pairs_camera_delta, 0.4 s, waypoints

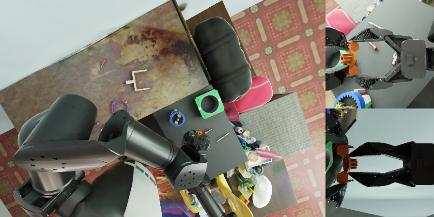R 182 125 671, 27 -90 -33, 90 36 -26, 76. L 179 124 655, 32 -11 94, -90 -36 26, 30. Camera 819, 0 11 -99

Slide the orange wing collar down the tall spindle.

R: position x=+0 y=+0 z=-1 rotation rx=+0.1 ry=+0.0 rz=+0.0 grip=-41 | L: position x=-12 y=+4 z=-32 rotation rx=+0.0 ry=-0.3 rz=-0.1 grip=+1
